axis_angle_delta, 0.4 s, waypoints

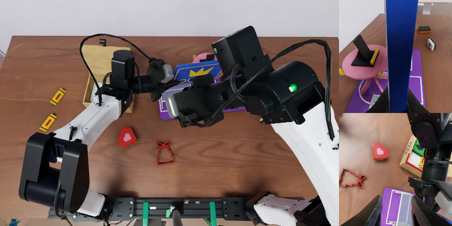R 247 8 354, 11 67 -73, 88 29 39, 28. L 394 9 217, 26 -92 -28, -97 -24 -8, 9. Camera 67 36 793, 35 -1 -94, 0 -100 1

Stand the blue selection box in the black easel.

right gripper: 2.9
left position: 9.1 -5.5 -0.2; rotation: -0.58 0.78 -0.24 20.6; gripper: 0.0
